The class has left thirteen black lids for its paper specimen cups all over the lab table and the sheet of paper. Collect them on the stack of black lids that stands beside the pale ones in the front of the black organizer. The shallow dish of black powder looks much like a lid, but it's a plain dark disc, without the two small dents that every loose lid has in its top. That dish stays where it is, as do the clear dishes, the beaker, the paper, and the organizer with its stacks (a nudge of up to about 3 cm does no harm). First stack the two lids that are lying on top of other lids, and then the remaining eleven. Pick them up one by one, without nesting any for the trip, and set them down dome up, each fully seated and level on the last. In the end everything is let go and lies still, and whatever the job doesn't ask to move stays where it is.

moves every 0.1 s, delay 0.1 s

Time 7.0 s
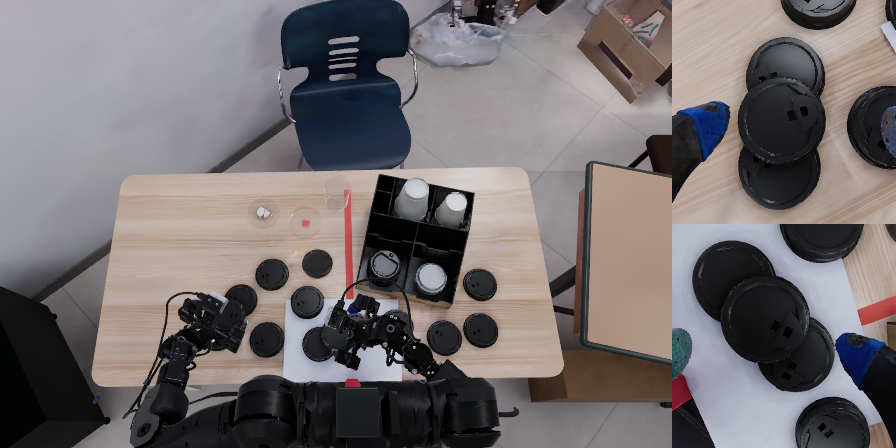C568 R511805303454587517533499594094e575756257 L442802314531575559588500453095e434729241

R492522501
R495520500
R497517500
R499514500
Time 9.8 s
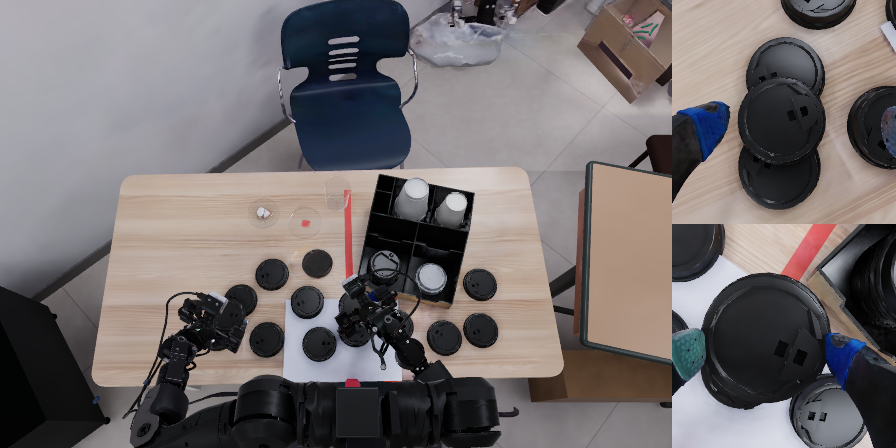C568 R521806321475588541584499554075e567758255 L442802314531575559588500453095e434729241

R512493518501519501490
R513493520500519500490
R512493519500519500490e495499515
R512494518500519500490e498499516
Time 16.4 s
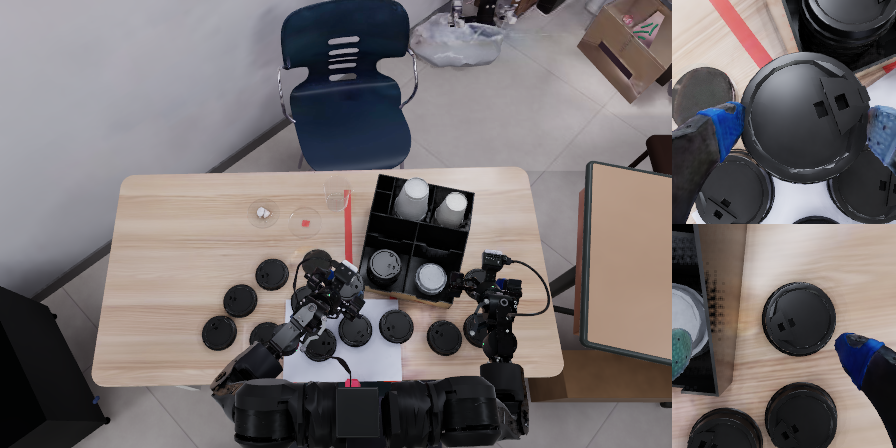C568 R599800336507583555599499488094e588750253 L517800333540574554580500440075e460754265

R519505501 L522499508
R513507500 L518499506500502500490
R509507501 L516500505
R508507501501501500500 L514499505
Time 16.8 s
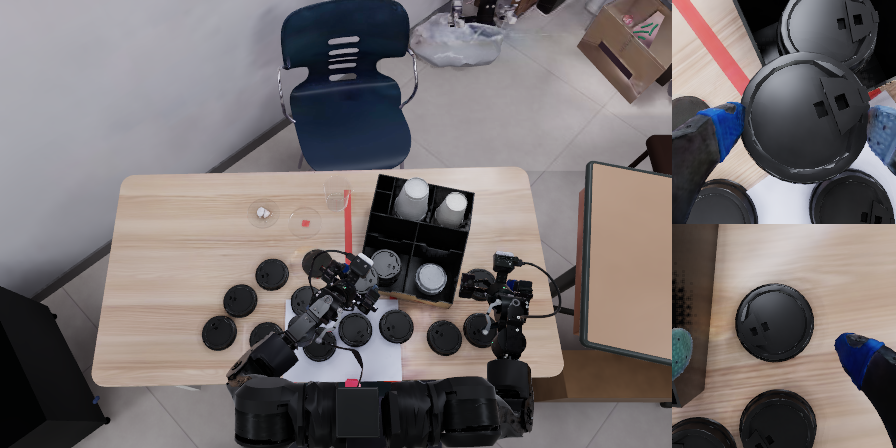C568 R605802336508583555599499488094e590749254 L525799337541574553579500439075e466755270

R507506501 L513500502
R505505501 L510500502
R503505501 L510500502500502500490
R501506501 L509499503
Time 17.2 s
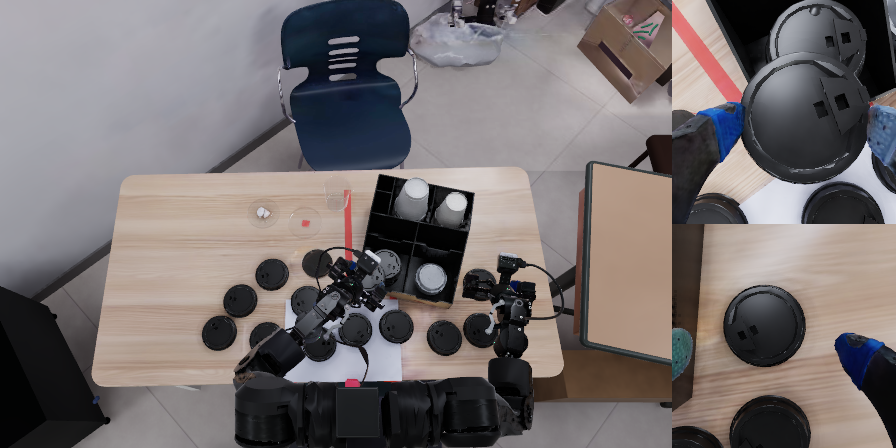C568 R608804337509582556599499486094e590749255 L529799338541574553579500438075e470755272

R500507500 L510499503
R500507500501499500500 L510499502
R499504500 L507499500
R498503499 L504499499
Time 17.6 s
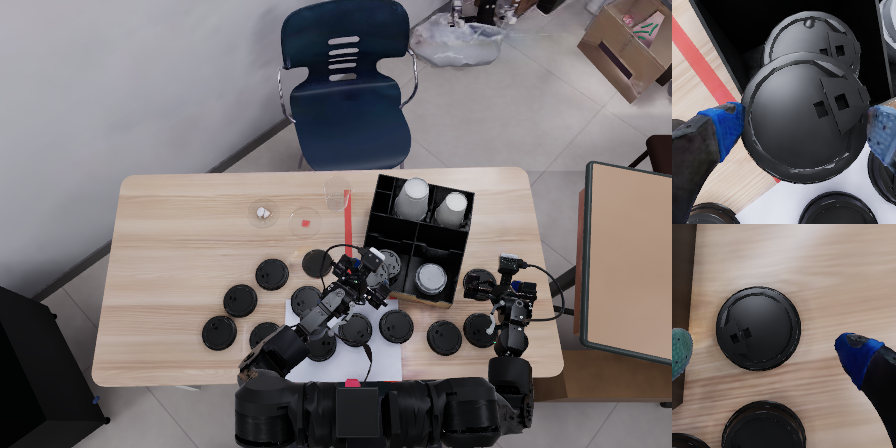C568 R609806337509582557599498486094e589749256 L531799340542574552579500438075e472755273

R498502500 L503500499
R498501500 L503500499
R498502500 L503500499
R498501500 L503500499
R498501500 L503500499
L502500500
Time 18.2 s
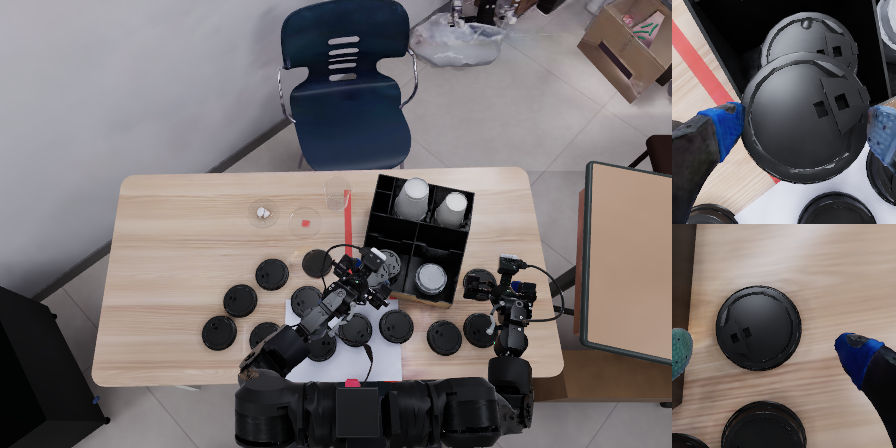C568 R609806337509582557599498486094e589749256 L532799339542574552578500438075e472755273

hold
hold
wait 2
R498505502503498500500 L505499504
R496510504506495500500 L509499509
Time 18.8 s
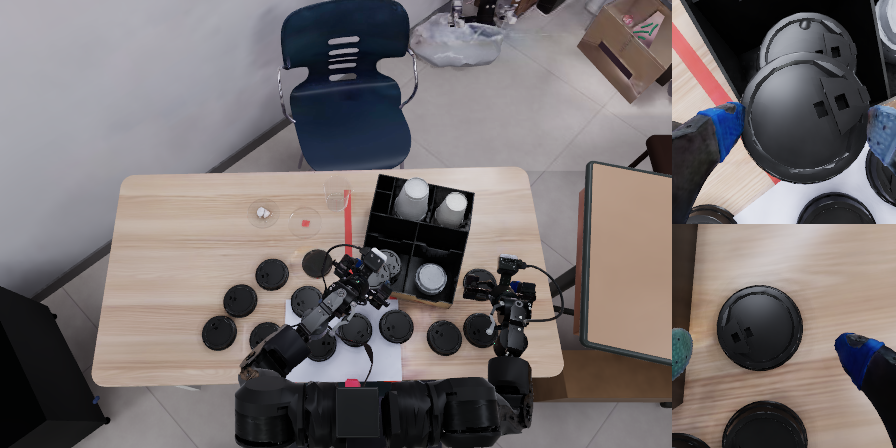C568 R608806337509581558599499487094e589749256 L532799340542575552578500438075e473755274

R496517503507493500500 L514498514
R497519503509493500500 L515500516
R497519502508493500500 L514501516
R498518500507494500500 L512503515
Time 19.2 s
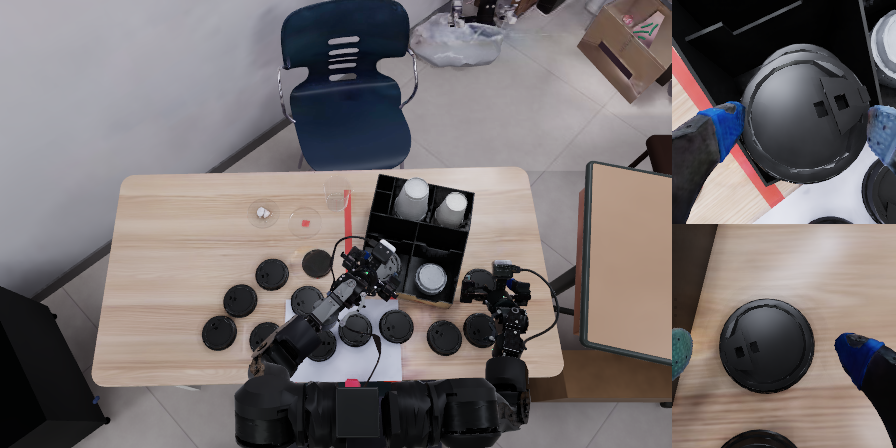C568 R606812340502572569600499498094e588750258 L538799345542575552578500438075e478753279

R500515500504497500500 L507507510e508492513
R501515499 L504509505e504494510
R500513500 L499511502
R500513500 L499511500
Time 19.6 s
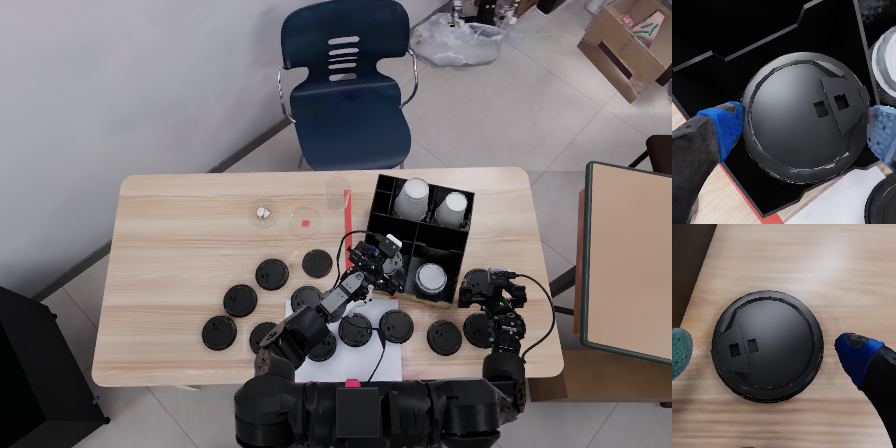C568 R606818340499569573600499503094e587750262 L541801348542575552577500437075e482751283

R501511499 L500509500
R501507499 L500509500
R501503500500500500469 L500506499
R500502500500500500469 L501503499
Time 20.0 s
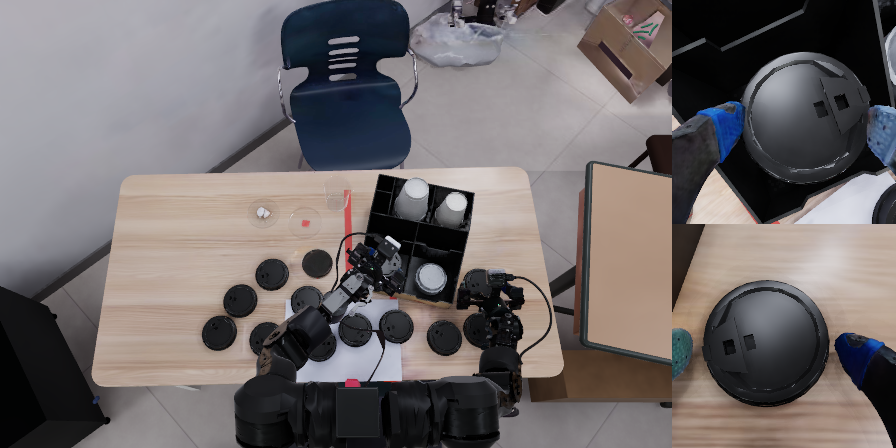C568 R606822340499569572600499502094e586750266 L540805349541575552578501438075e483751283

R501501500500500500481 L501501500499500499514e497496505
R501501500500500500485 L501501499499501499511e496496506
R501488499499500500486 L496487502501500501506
R501474499499501500486 L491477502
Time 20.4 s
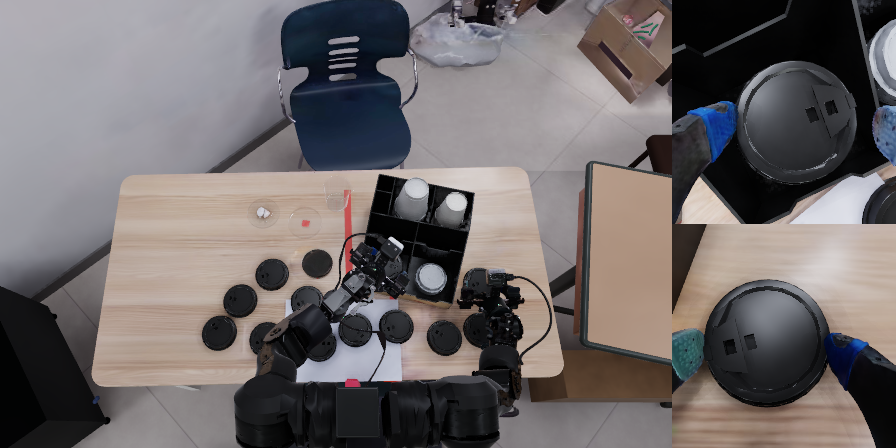C568 R605821340498569572600500503077e586750266 L542805348543575551577499436084e483750284

R502477502 L498480501
R505487503503500498490 L502490501
R503497501
R504498501
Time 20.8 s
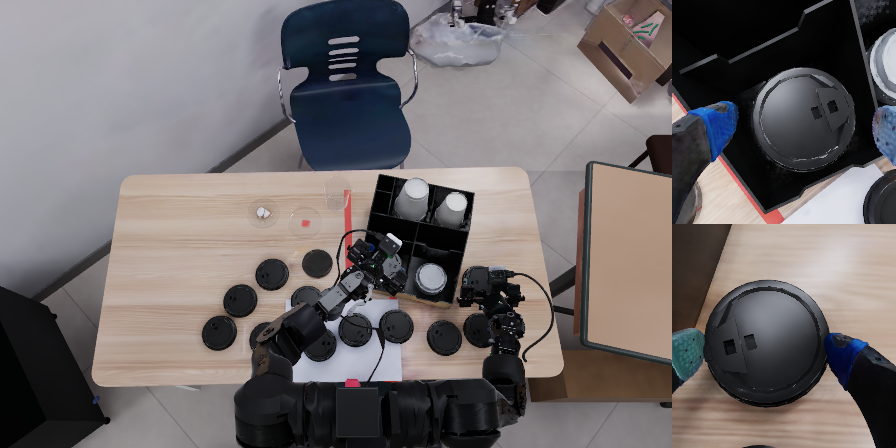C568 R604816340497569572600500504077e587750260 L541799348542575552577500437084e480750285

R504498501
R504498500
R504498501
R503498501
